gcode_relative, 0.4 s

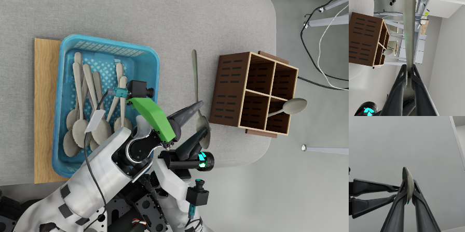R 246 -126 241, 70 -20 69, -12 -98 -17, 7. L 302 -108 234, 48 -87 -7, 15 0 99, 7. Camera 312 193 716, -5 -47 -88, -1 -88 48

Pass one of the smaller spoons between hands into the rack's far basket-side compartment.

T1 G91 G1 X0.0 Y-1.2 Z0.0 A0.0 B0.0 C0.0 S0.0
T2 G91 G1 X-0.1 Y-0.1 Z0.1 A0.4 B0.0 C-0.1 S35.1
